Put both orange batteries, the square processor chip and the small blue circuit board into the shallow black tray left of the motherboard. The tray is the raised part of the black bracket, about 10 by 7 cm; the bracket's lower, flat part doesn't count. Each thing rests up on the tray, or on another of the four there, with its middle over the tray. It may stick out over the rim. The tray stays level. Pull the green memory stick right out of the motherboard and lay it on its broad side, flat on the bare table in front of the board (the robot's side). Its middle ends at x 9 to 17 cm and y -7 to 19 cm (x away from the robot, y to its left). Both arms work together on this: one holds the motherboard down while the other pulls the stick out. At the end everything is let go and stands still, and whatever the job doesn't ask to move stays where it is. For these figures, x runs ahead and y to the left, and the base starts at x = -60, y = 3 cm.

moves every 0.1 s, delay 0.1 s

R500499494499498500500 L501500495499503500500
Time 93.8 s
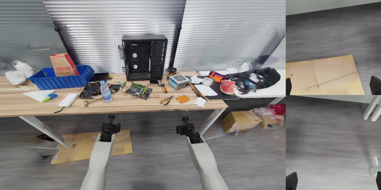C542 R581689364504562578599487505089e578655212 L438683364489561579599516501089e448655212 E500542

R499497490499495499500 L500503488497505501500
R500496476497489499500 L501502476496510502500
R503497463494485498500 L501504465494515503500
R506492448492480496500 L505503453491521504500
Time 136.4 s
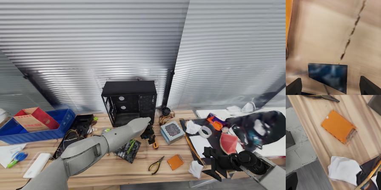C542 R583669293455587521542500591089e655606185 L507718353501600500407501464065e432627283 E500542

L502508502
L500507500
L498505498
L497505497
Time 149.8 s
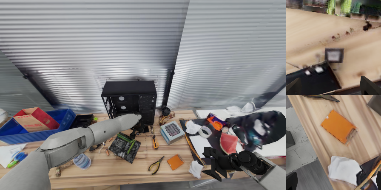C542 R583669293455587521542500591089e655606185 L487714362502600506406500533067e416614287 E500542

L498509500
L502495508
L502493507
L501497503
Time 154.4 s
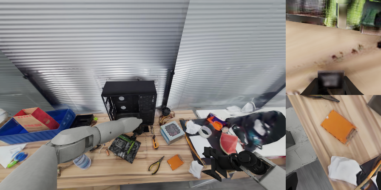C542 R583669293455587521542500591089e655606185 L488722362502600506406500533028e422614290 E500542

L499501498
L500501498
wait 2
L499501498
L498498498
L498495498
L495496495
L494496493
L494490495
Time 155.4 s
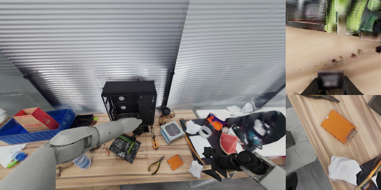C542 R583669293455587521542500591089e655606185 L487722360502600505406500533028e420614289 E500542

L495484497
L495477499
L494472502
L487465502501493500500
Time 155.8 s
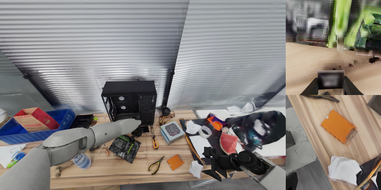C542 R583669293455587521542500591089e655606185 L486717356502600504406501533028e414613287 E500542

L480460503501486501500
L469461500501480500500
L459466497501478500500e462480487
L448477498500474500500e462482483
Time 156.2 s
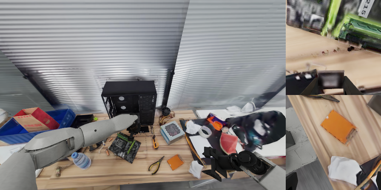C542 R583669293455587521542500591089e655606185 L480705355502600505401501513028e405609284 E500542

L441488499500472501500
L441492501501470501500
L440497496500470501500
L441498494499471501500
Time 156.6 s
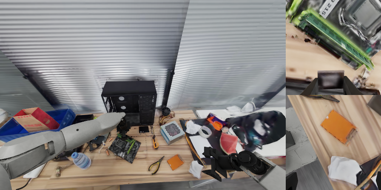C542 R583669293455587521542500591089e655606185 L456700354499600506405501467028e391604275 E500542

L441499494499471501500
L441497496500470501500
L440496497501470501500
L440496496500470501500
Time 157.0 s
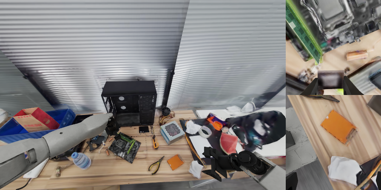C542 R583669293455587521542500591089e655606185 L435701351497600505427501432028e383603266 E500542

L441497495500471501500e483496476
L440498496500470501500e485497477
L441500493499470500500
L445509492499474500500
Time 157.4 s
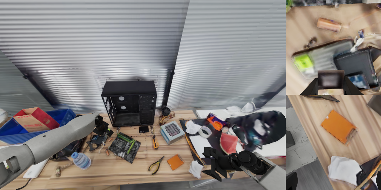C542 R583669293455587521542500591089e655606185 L413700350496600503461501408028e377601258 E500542

L448515495500477501500
L460519497500483500500
L472521498500488500500
L485519500500494500500
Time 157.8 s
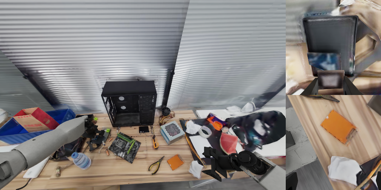C542 R583669293455587521542500591089e655606185 L394709347494600501487500401028e376602254 E500542

L496516502
L503512504
L504510504
L503504504
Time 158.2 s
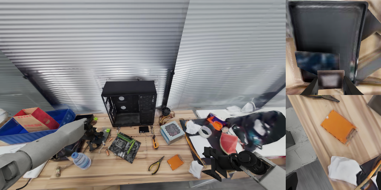C542 R583669293455587521542500591089e655606185 L394715347494600501488501401028e378605254 E500542

L501500503
L501497503
L500496503
L501496503
L500496503
L500497502
L500498501
L500498501
L500498501
L500498501
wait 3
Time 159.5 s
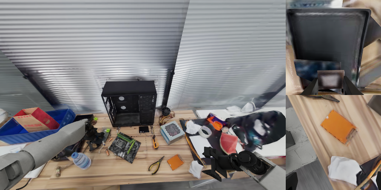C542 R583669293455587521542500591089e655606185 L394716347494600501488500401028e378606255 E500542

hold
L500499500500499500540
L500499501500499500540
L500499501500500500531
L500499500500500500511
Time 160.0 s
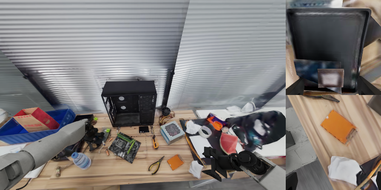C542 R583669293455587521542500591089e655606185 L394716347494600501488500401068e378606255 E500542

hold
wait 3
L501492501
L500485500
L504476498500498500500
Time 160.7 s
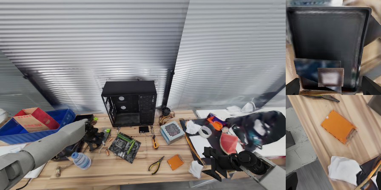C542 R583669293455587521542500591089e655606185 L395715347494600500488500401070e377605254 E500542

L506469496501496500500
L517469486501491499500
L527471477500487499500
L534483470500480498500
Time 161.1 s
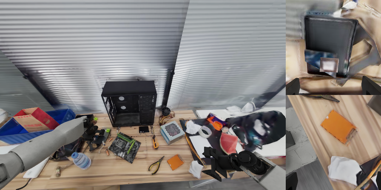C542 R583669293455587521542500591089e655606185 L400703345495600502498502400070e374601251 E500542

L536495466499474497500
L537505463499471497500
L537507463499470498500
L537513463498478498500
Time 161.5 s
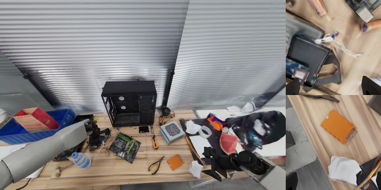C542 R583669293455587521542500591089e655606185 L415700333498600502541503409070e371602244 E500542

L538519464498485498500
L531528472498492498500
Re498492500 L520528482498495500500e513508501
Re498492500 L507515506503498501500e515513498
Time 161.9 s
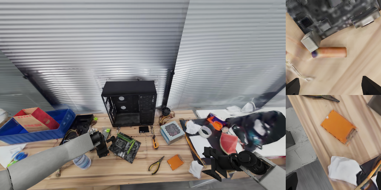C542 R583670292455587521542500591089e655605185 L428710319501600497553497415070e373605242 E500542

R500496500 L502515509503499501500e514514497
R500495502 L504518490
R500497502 L504513484496500499500
R500498501 L502501496
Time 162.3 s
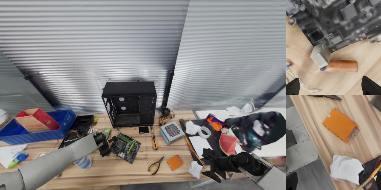C542 R585670291455587520542501591089e656604183 L430715321499600500554500416070e378608242 E500542

R500498501 L500497502
R500498501 L500497503
R500498501
R500498501
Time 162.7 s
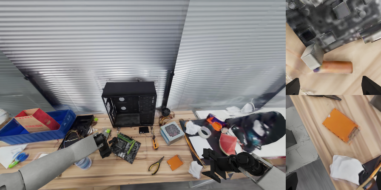C542 R585670291455587520542501591089e656604183 L430715322500600500554500416070e378609242 E500542

R500498501
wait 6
L499504498
L500508496500501500500
L500512495
L500515496
L501516495
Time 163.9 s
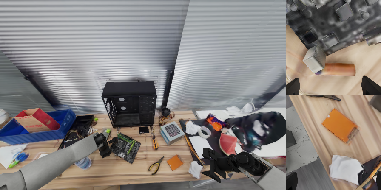C542 R585670291455587520542501591089e656604183 L430717323501600501554500416070e379609242 E500542

L502514495
L502508496
L500503498
L500501498e499496503
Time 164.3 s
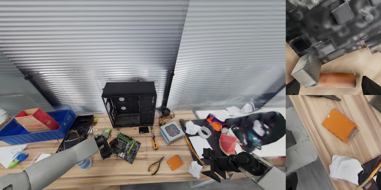C542 R585670291455587520543501591089e656604183 L430720322501600500554500416070e380611242 E500542

L500501498
hold
L499498502
L499498501
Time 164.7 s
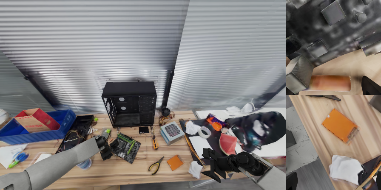C542 R585670291455587520542501591089e656604183 L431722321501600500553500415070e380611242 E500542

hold
hold
L499499499500501500495
L499499499500501500495
L499499500500500501490
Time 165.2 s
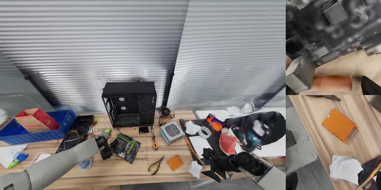C542 R585670291455587520542501591089e656604183 L431721321501600500553500415068e380611242 E500542

L499499500500500501490
L500499499500500500490
L500499499500500500490
L500500499500500500490
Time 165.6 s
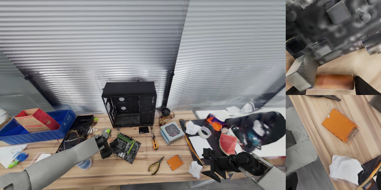C542 R585670291455587520542501591089e656604183 L430721321500600500553500415053e380611243 E500542

L500500498500500500490
L501500498500500500495
L500500498500500500495
L500500499500500500495
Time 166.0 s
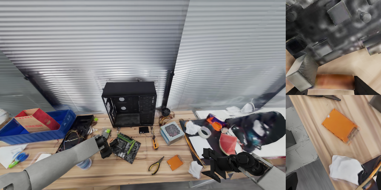C542 R585670291455587520542501591089e656604183 L430721321500600501553500415051e380610242 E500542

L500500499500500500505
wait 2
L500493499
L500487499
L496477502500501501500
L494470505500502501500
L486463517500505500500
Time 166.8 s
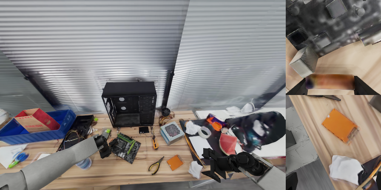C542 R585670291455587520542501591089e656604183 L430715320500600500552499414051e378607243 E500542

L479460527501508500500
L477467532502515501500
L478478529502520501500
L481489525501525501500
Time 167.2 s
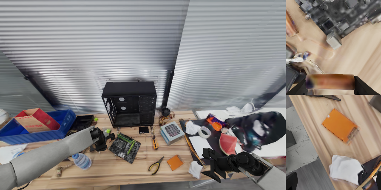C542 R585670291455587520542501591089e656604183 L423704330501600500533500406051e374599247 E500542

L483494524501528500500
L481501525500526500500
L481506528500522500500
L482513530501514501500
